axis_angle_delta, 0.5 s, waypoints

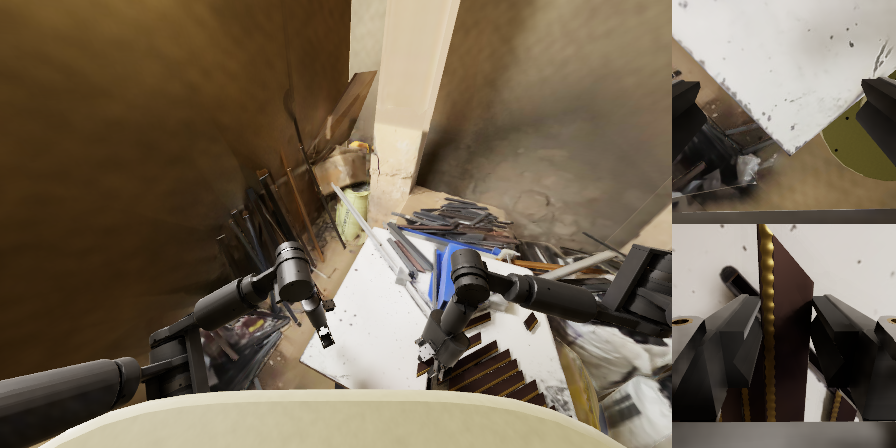R 371 -266 150, 0 -1 -100, 93 38 -1, 28. L 450 31 194, 6 -16 -98, -92 -39 0, 78. Base. Camera 113 -1 840, 80 -1 -60, -1 -100 1

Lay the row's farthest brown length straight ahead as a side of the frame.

right position: -0.7 1.6 0.5; rotation: 0.14 -0.01 0.99 6.2; gripper: 1.8
left rotation: 0.49 -0.21 0.85 0.1
base: 0.0 0.0 -0.1
